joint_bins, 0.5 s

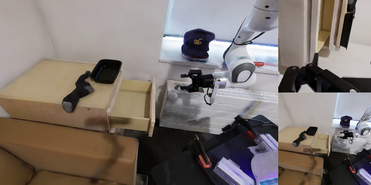R joints -21 53 -14 -119 95 93 -88, 512 -62 27, 54 81 -23, 4 25 97, 90. Camera 67 422 480, 67 -34 -66, -42 -91 5

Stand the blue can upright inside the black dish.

151 67 98 103 112 193 142 255
